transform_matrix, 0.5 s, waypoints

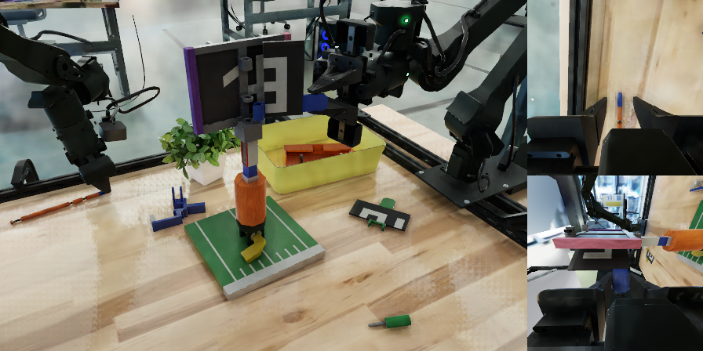R 20 -117 245, -26 97 -1, 0 -2 -100, 23. L 303 170 24, 2 -17 -98, -99 -13 0, 36. Camera -391 168 452, 75 -37 -55, -45 -89 0
right matrix: 0.966 -0.004 -0.257 0.020 0.257 -0.016 0.966 -0.117 -0.008 -1.000 -0.014 0.245; gripper: 0.023
left matrix: 0.133 -0.991 0.019 0.303 -0.976 -0.134 -0.172 0.170 0.173 0.005 -0.985 0.024; gripper: 0.036

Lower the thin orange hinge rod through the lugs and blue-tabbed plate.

right gripper: 0.000
left matrix: 0.130 -0.991 0.018 0.303 -0.976 -0.131 -0.171 0.169 0.172 0.005 -0.985 0.011; gripper: 0.037
